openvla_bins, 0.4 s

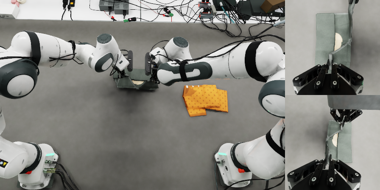R 58 -94 1029, -29 37 88, -1 -92 39, 11. L -122 -130 1109, 15 38 91, 1 92 -39, 12. Camera 1023, 3 -39 -92

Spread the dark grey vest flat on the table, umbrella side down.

128 129 128 128 128 128 0 128 128 128 128 128 128 0
